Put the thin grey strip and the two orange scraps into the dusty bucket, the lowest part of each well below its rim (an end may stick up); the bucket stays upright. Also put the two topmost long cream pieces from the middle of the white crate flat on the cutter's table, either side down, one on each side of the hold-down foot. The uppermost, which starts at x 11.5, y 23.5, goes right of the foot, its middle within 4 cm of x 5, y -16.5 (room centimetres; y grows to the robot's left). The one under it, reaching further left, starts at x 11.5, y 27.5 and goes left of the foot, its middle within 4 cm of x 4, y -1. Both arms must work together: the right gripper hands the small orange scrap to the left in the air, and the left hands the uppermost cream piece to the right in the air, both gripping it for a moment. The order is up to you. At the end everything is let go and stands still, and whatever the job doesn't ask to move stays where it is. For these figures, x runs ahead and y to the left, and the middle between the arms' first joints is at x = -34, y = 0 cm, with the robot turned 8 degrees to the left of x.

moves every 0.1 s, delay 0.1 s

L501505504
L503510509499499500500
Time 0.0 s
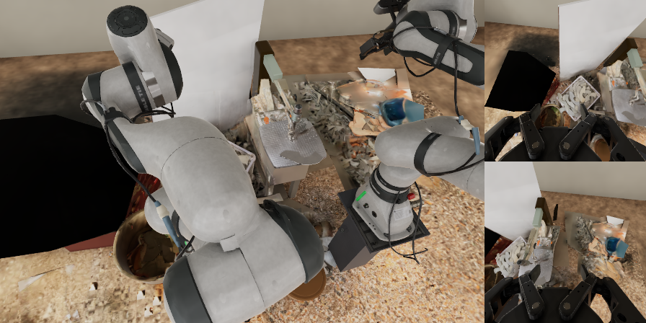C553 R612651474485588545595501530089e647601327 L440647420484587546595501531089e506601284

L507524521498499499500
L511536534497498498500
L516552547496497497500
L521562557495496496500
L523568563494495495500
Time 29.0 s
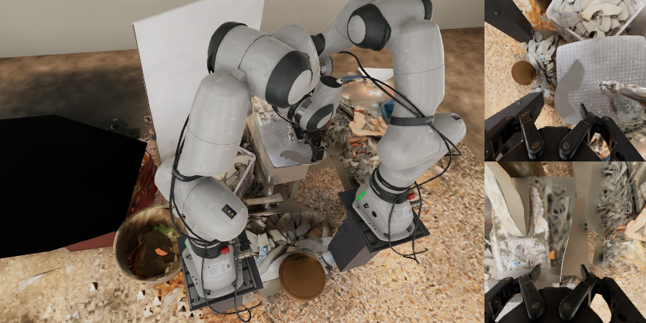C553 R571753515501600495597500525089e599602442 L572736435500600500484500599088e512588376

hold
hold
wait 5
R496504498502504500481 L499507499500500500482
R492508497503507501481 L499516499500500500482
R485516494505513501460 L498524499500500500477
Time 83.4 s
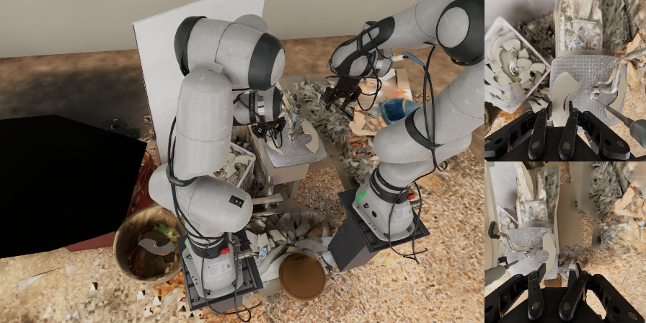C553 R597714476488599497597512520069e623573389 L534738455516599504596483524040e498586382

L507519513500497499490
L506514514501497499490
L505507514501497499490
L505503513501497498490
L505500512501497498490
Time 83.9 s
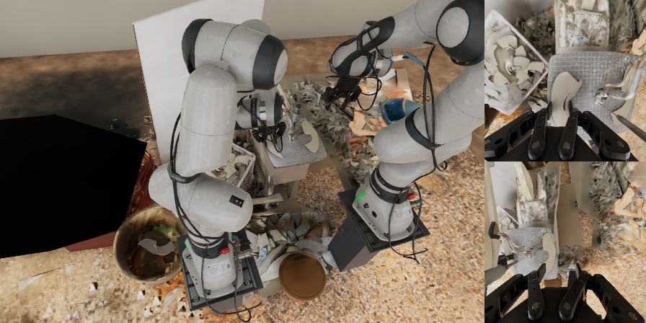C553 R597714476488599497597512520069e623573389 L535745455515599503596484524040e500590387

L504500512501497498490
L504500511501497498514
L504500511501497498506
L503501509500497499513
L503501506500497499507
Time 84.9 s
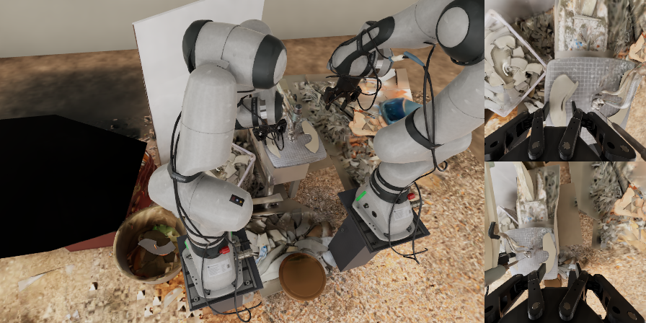C553 R597714477488599497597512520069e623573390 L536745458517598504595482527053e500591388

L499494499
L498487499
L497480499
L493471498
L490464495
L478455490
L467449485
L458445481498501502500
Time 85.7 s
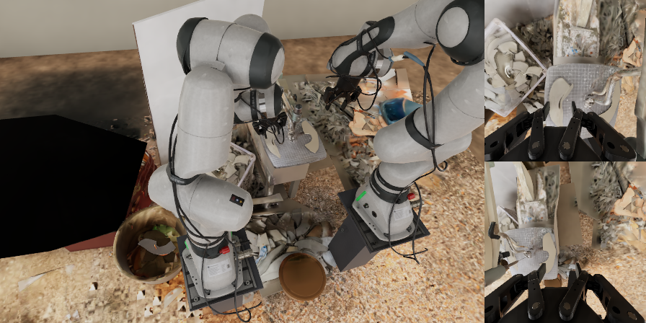C553 R597714477488599497597512520069e623573390 L535736461519598506594480527053e497587383

L453443479498502503500
L456447477498502503500
L460452477498502502500
L469464478498502502500
L476474480498502502500
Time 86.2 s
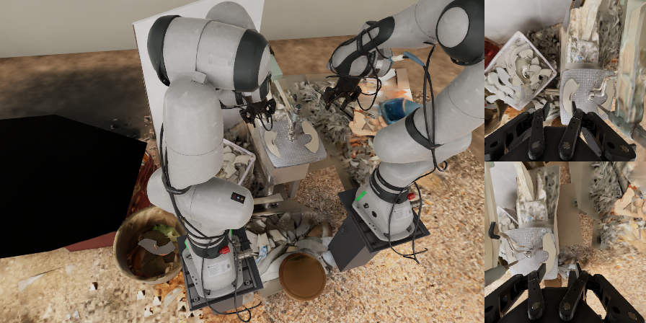C553 R597714477488599497597512520069e623573390 L522719460519598506594480528053e489579370

L484485482498503503500
L488492484498503503500
L491496486498503503500
L491497487498502502500
L491497488498502502500
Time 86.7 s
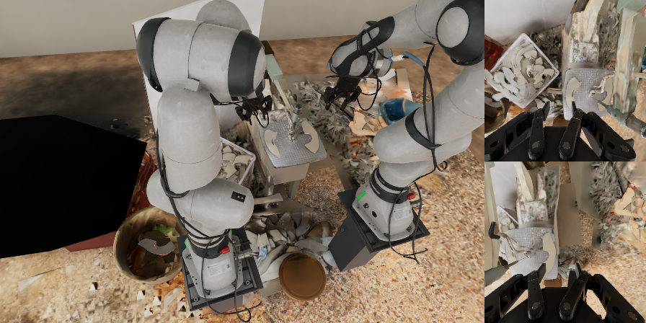C553 R597714477488599497597512520069e623573390 L520714458519598506594480528053e487577364

L492497488498502502500
L493496490499502502500
L495496493
L498497496
L500499498
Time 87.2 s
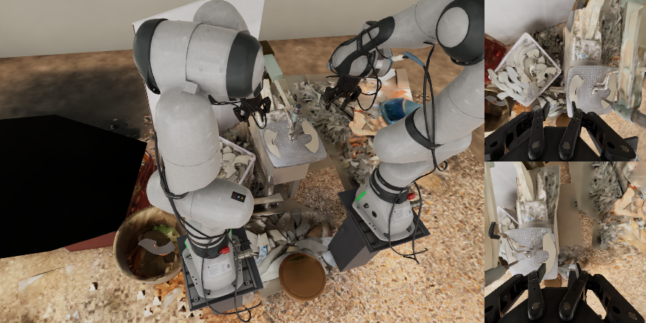C553 R597714477488599497597513520069e623573390 L517714456517598505595482526053e486576363

hold
L502501501
L502501501
L502501501
L501501502
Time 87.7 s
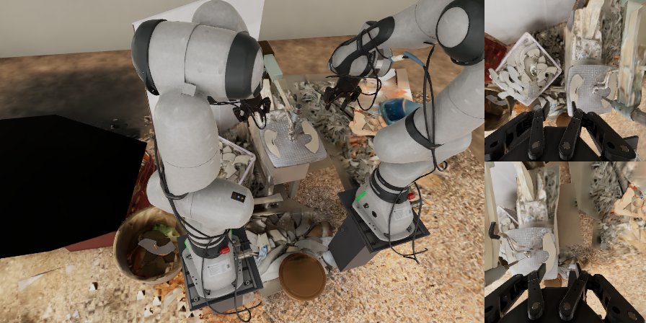C553 R597714477488599497597513520069e623573390 L517713455517598505595483526053e486576362

L500501502
L500501502
L500501502
L501501502
L501501502
L501501502
L500501502
L500501502
L500501502
L500501502
L500501502
L500500502
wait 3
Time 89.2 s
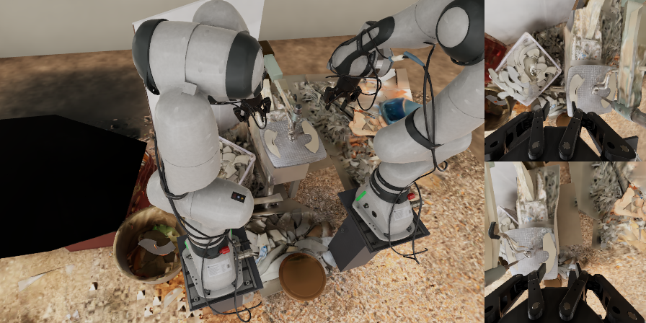C553 R597714477488599497597513520069e623573390 L517714455517598504595483527053e486576362

done
